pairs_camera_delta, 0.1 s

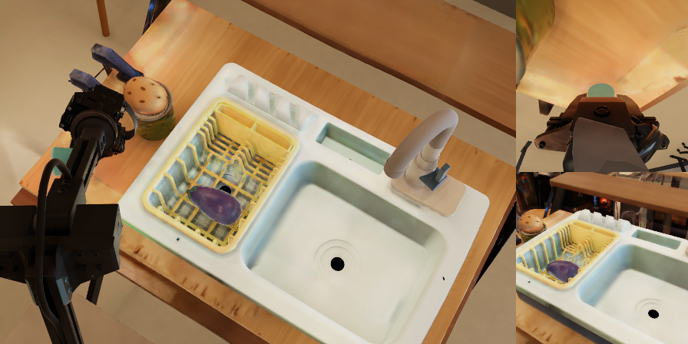R -246 -17 877, -42 40 82, 6 91 -41, 35. Camera 790, 0 -41 -91

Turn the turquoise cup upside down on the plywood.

position x=-1 y=-4 z=-7 rotation rx=+0.4 ry=+2.3 rz=-1.2 grip=-15
